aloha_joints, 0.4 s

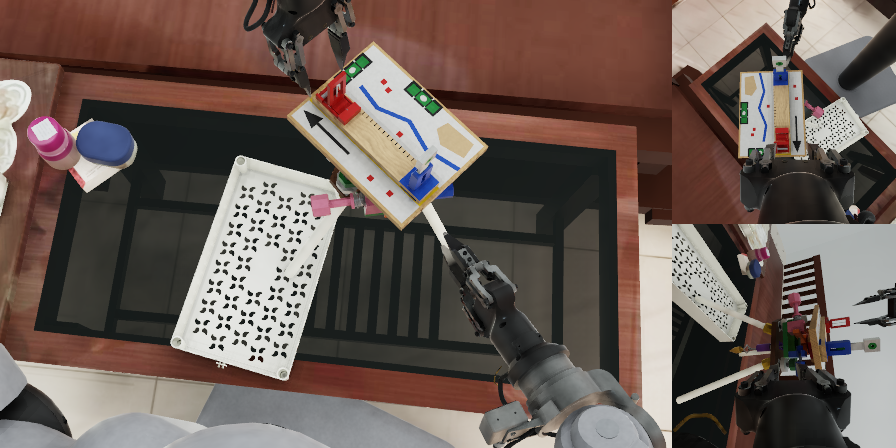R joints -18 23 -64 117 -31 -7 14, 395 -27 302, 56 77 -31, 29 17 94, 26. L joints -70 -52 110 -91 -49 5 67, 472 178 444, -8 -21 -98, -93 37 0, 47. Camera 120 -5 1193, 26 12 -96, 43 -90 0
[-1.222, -0.905, 1.921, -1.589, -0.851, 0.091, 1.171, 0.53, -0.313, 0.399, -1.115, 2.044, -0.543, -0.123, 0.252, 0.30]

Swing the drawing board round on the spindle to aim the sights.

[-1.024, -0.761, 1.945, -1.442, -0.829, -0.169, 1.158, 0.53, -0.500, 0.624, -1.100, 1.850, -0.699, -0.315, 0.566, 0.30]
